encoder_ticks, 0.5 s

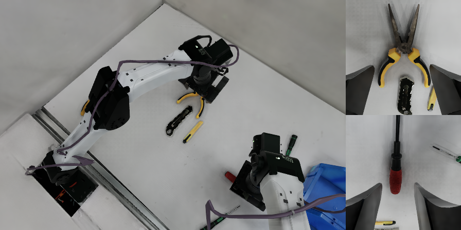R joints 26 115 87 -67 9 111, 330 -140 45, -1 -18 -98, -100 -8 2, 51. L joints -18 143 132 -62 -5 -17, 502 148 40, 31 0 -95, 0 -100 0, 89. Camera 155 -24 759, 28 24 -93, 63 -77 -1
2340,3353,3036,1281,2154,3309,51,1839,3676,3548,1341,1991,1855,89

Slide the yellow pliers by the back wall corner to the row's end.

2340,3353,3036,1281,2154,3309,50,1836,3688,3541,1372,1983,1860,89
